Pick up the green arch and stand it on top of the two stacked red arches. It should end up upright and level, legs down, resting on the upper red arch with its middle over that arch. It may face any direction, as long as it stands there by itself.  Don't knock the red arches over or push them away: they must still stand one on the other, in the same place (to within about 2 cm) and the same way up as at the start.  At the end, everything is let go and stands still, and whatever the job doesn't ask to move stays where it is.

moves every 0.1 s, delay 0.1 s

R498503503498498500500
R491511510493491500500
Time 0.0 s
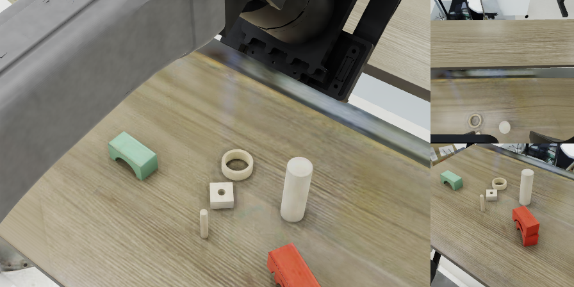C550 R520596354543571555578501437073

R481523520485480500500
R467540529475468500500
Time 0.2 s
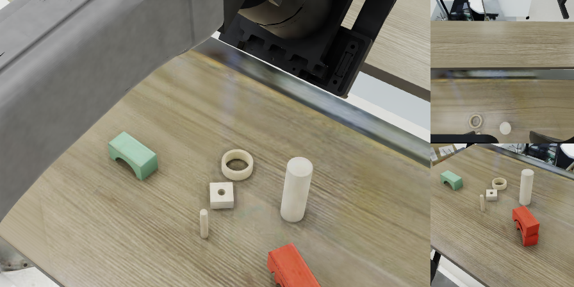C550 R519596355541572556580500441073

R456556534467458499500
R446563534464450497500
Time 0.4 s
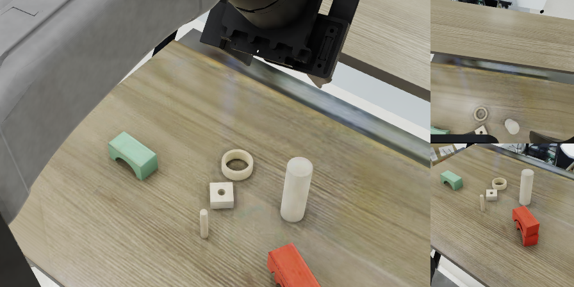C550 R513601361531579552589494456073

R440563532464443495500
R436561526465440495500
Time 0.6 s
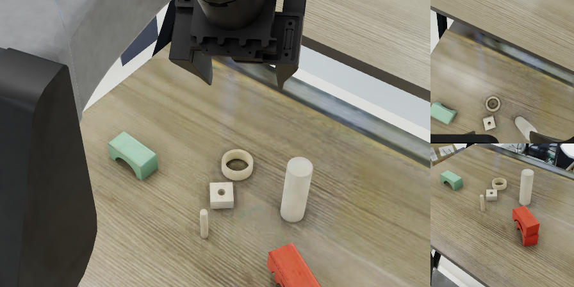C550 R503612367518589542598488483073

R436559520467440495500
R439555513470442496500
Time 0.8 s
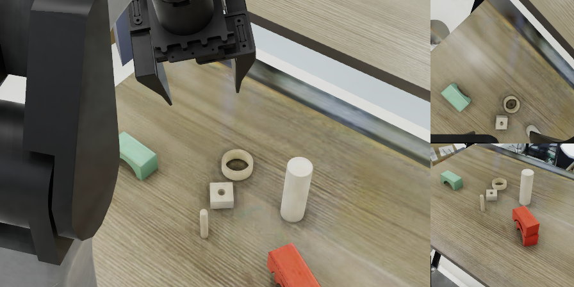C550 R491621372508596528598487517073

R446549506473448497500
R458540502479458498500
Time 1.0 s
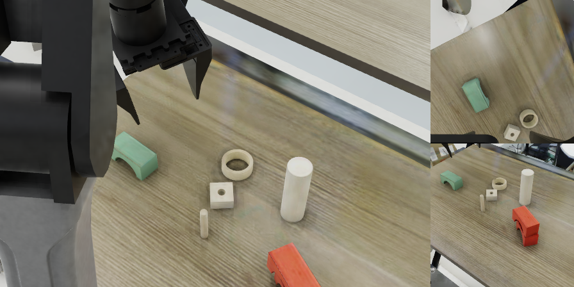C550 R480630374503599514588491548073

R473528500485471499500
R487517499491483500500
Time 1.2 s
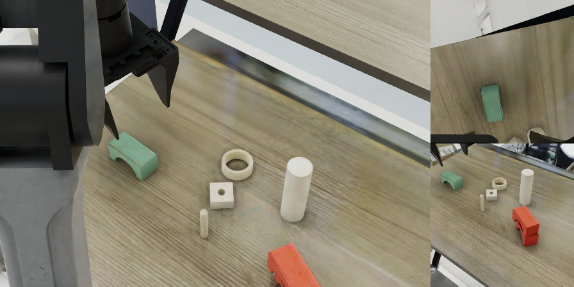C550 R473635375502600504575496566073

R496510498494492500500
R498509497495496501500
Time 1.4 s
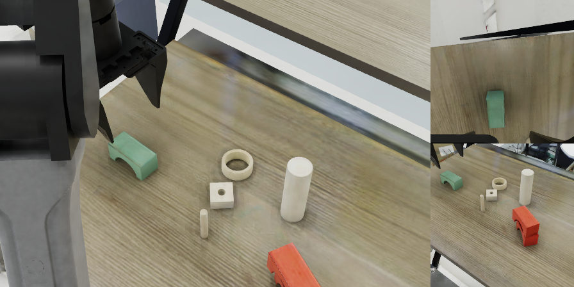C550 R471636376502600503570497572073

R498510495495497501500
R498511494494498501500
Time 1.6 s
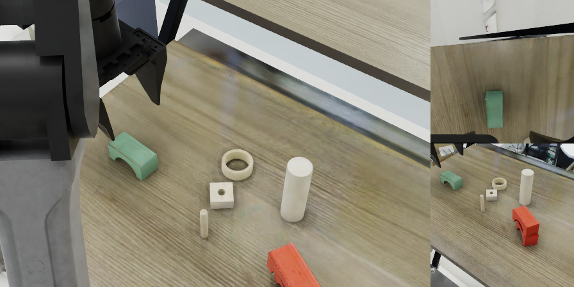C550 R472636377502600503569497573073

R497511493494498501500
R497510495495499500500
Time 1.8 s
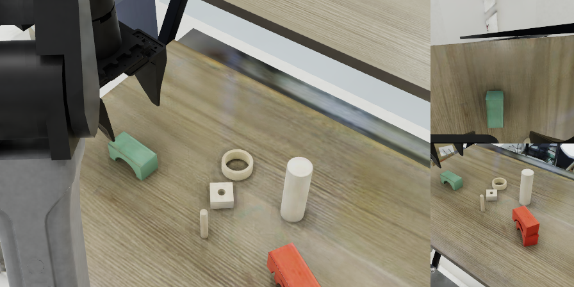C550 R471637376502600502568498573073

R498506497
R498503498
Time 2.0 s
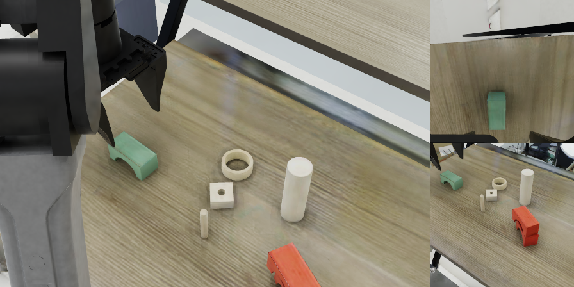C550 R471638376501600499568500573073

R498501499
hold
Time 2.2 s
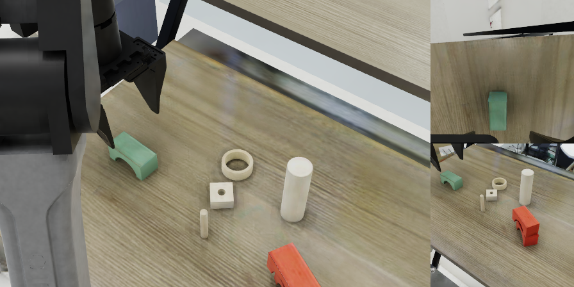C550 R471638375501600499568500574073

hold
hold
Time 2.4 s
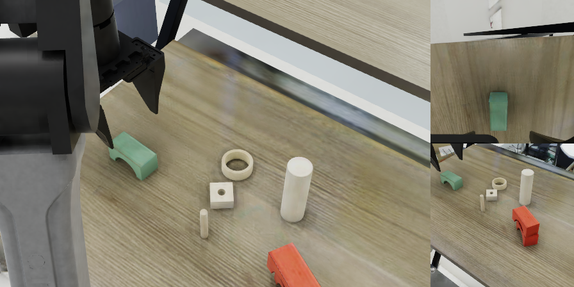C550 R471639375501600498567500574073

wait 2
R499510498
R499517496
R498523492499499500500
R499521490
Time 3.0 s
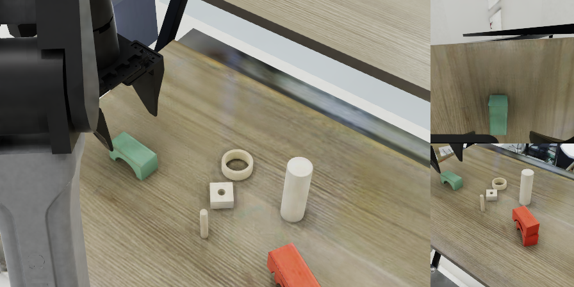C550 R470641375501600499567500574073

R499518492
R500515495
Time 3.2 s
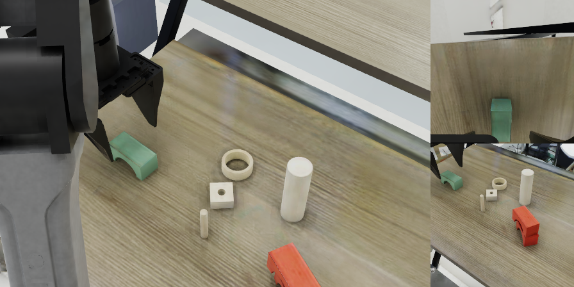C550 R470644374501600498567501574073

R500514495
R500514495
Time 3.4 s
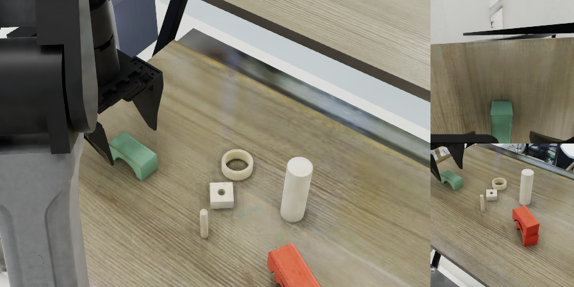C550 R470645374501600499567500574073

R500515495
R501515495
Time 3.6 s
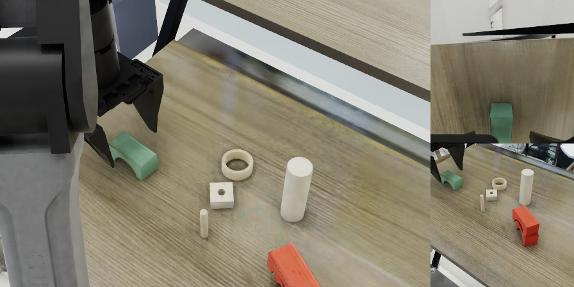C550 R470647374501600499567500574073

R501515494
R501511494
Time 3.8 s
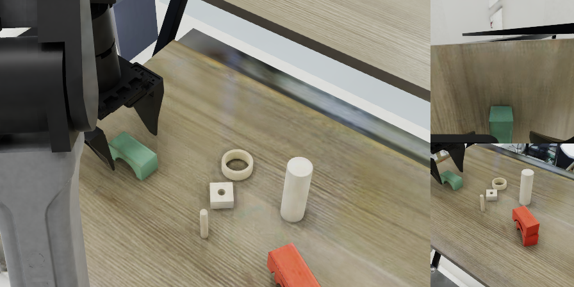C550 R470648374501600499567500574073

R500508494
R500507495
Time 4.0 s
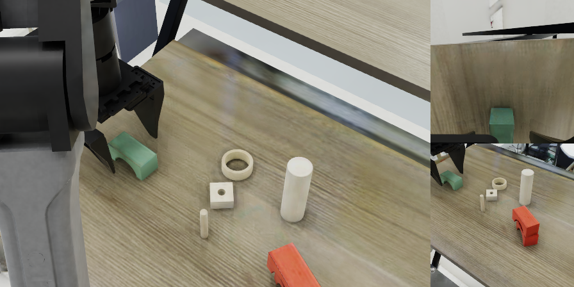C550 R470649374501600498567500574073

R501506495
R501506495
R501507495
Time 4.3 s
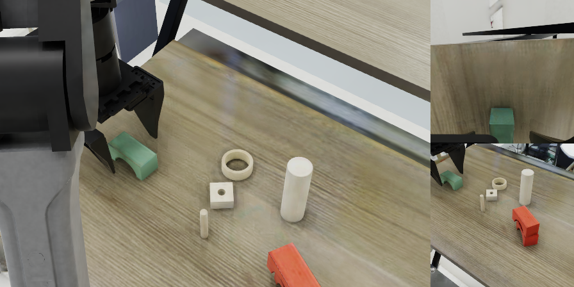C550 R470649374501600498567500575073

R500505496
R500502498
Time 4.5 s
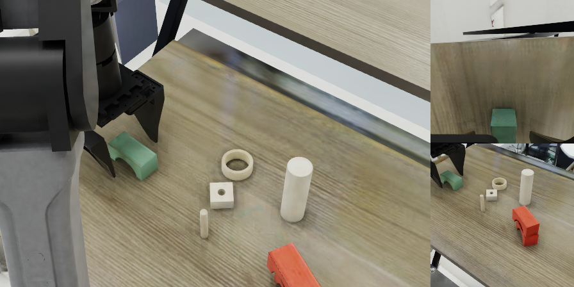C550 R470650373501600497567501574073

hold
hold
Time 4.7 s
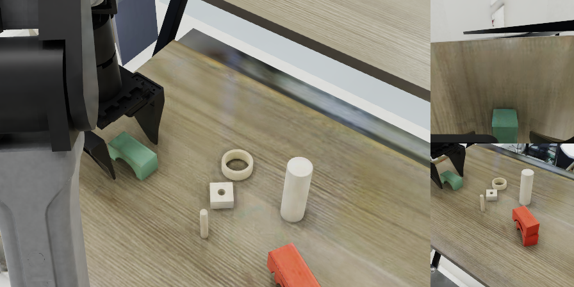C550 R470651373501600497567501574073

hold
R500500500500500500460
R500500500500500500460
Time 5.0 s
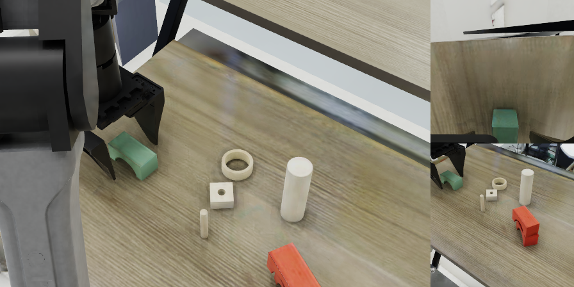C550 R470651373501600497567501574066

R500500501500500500460
R500500501500500500479
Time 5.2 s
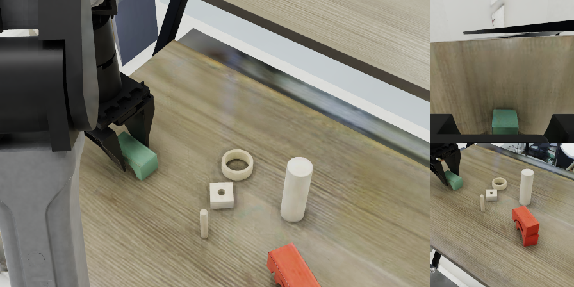C550 R470651373501600497567501575032

R500500501500500500489
R501500501500500500489
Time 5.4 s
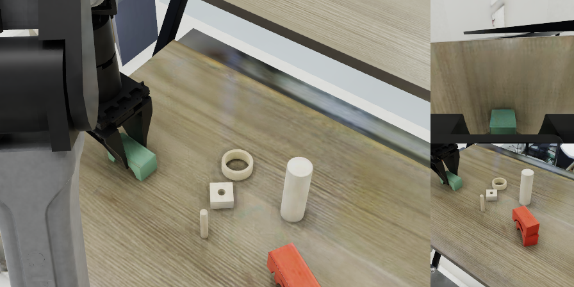C550 R470651373501600497567501575027

R500500501500500500490
R503483498
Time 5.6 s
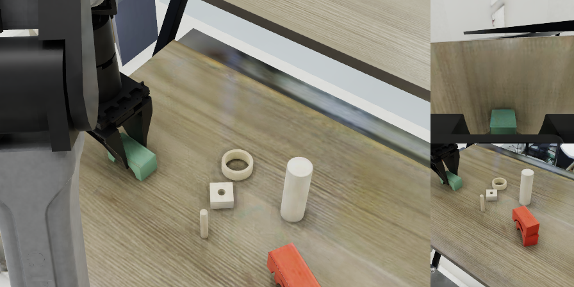C550 R470651373501600497567501575027

R506466496
R516451489502504500490
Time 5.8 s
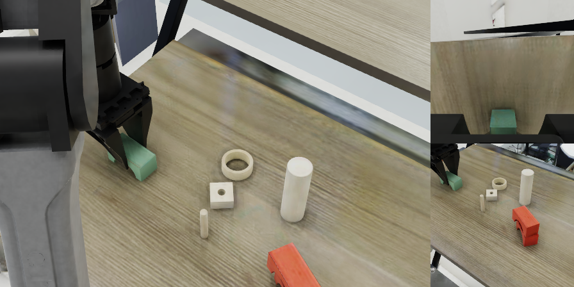C550 R470650371501600494567503575027

R524439491507507500490
R531440488509510500490
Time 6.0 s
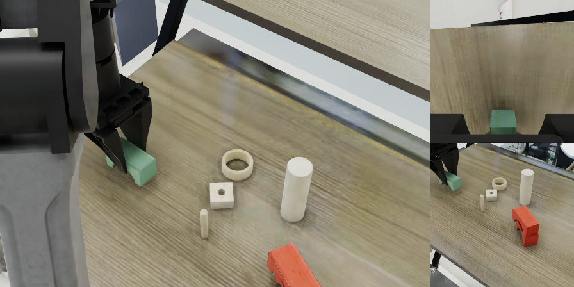C550 R471646367501599490567507574027

R534448488510510500490
R532459485508509500490
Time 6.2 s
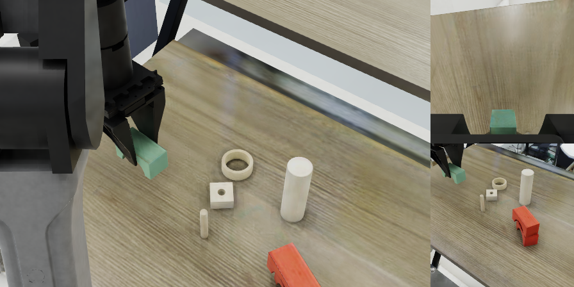C550 R476638364501600492571505570027

R532467480506508500490
R533472474505507500490
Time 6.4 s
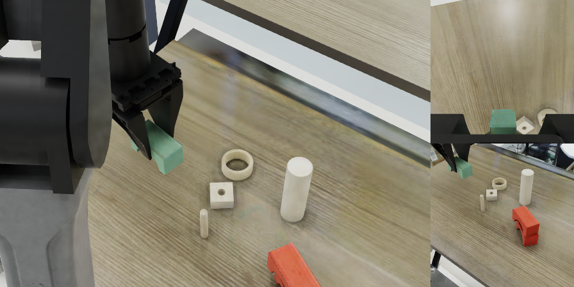C550 R481633362500600495575503566027

R532477470503507499490
R533481467502507499490
